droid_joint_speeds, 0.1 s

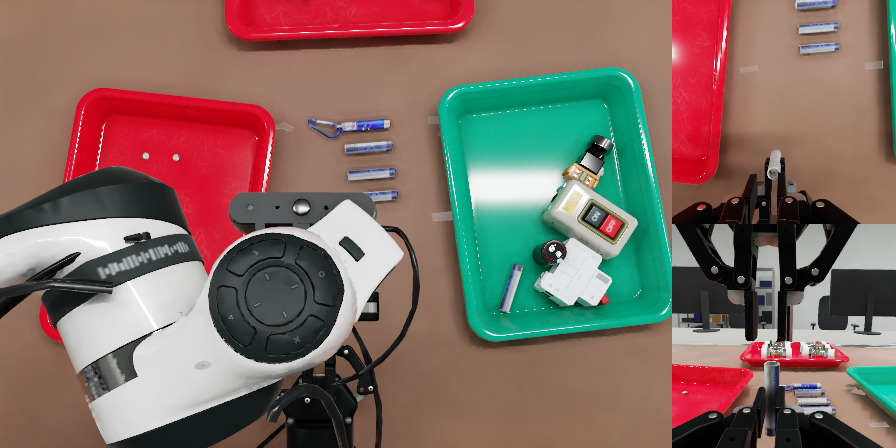R joints 65 49 23 -111 -104 79 155, 306 16 106, 100 -1 -2, -1 -100 0, 12. L joints -32 18 -26 -115 10 130 -64, 316 20 169, 1 0 -100, -1 -100 0, 21. Camera 307 -18 865, 14 2 -99, -2 -100 -2

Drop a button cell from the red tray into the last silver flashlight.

[-0.75, -0.76, 0.30, -0.43, 0.39, 1.38, -0.45, 1.00, 0.32, -0.04, 0.13, -0.24, -0.04, 0.22, 0.46, 0.77]
